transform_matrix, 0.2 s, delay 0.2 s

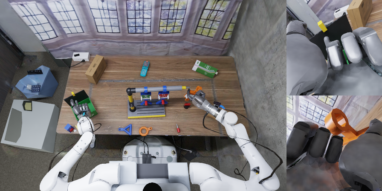R 521 -300 272, 97 -8 -22, -15 -94 -31, 67, tips -62 -121 240, -62 -204 240, -21 -141 139, -5 -146 136, 10 -155 126. L 468 515 249, 90 39 20, 27 -13 -95, 49, tips -50 135 230, -51 195 230, -19 148 133, 3 148 132, 18 157 122. Camera -38 34 1387, 43 1 -90, -1 -100 -2
right matrix: 0.181 -0.147 0.972 0.521 -0.332 -0.940 -0.080 -0.300 0.926 -0.308 -0.219 0.272; gripper: 0.067; thumb: -0.062 -0.121 0.240; index: -0.062 -0.204 0.240; middle: -0.021 -0.141 0.139; ring: -0.005 -0.146 0.136; little: 0.010 -0.155 0.126
left matrix: 0.344 0.273 0.898 0.468 -0.912 -0.129 0.389 0.515 0.222 -0.953 0.205 0.249; gripper: 0.049; thumb: -0.050 0.135 0.230; index: -0.051 0.195 0.230; middle: -0.019 0.148 0.133; ring: 0.003 0.148 0.132; little: 0.018 0.157 0.122

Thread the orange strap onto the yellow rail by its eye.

right matrix: 0.191 -0.025 0.981 0.521 -0.135 -0.991 0.001 -0.281 0.972 -0.132 -0.193 0.288; gripper: 0.024
left matrix: 0.345 0.273 0.898 0.468 -0.912 -0.130 0.390 0.515 0.223 -0.953 0.204 0.249; index: -0.051 0.196 0.230
